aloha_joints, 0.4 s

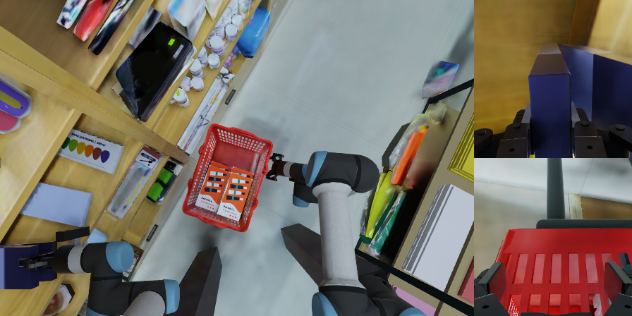R joints -201 25 77 -202 -51 106, 505 -190 -564, 34 54 -77, -84 55 1, 73. L joints -193 -62 147 -163 -13 -13, 393 599 86, 17 96 -21, -4 -21 -98, 21. Camera 431 -7 889, 10 -3 -99, -27 -96 0
[-3.372, -1.088, 2.572, -2.839, -0.219, -0.220, 0.25, -3.514, 0.443, 1.344, -3.523, -0.893, 1.846, 0.86]

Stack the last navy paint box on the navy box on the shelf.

[-3.345, -1.087, 2.562, -2.942, -0.289, -0.105, 0.47, -3.540, 0.420, 1.390, -3.529, -0.893, 1.819, 0.86]
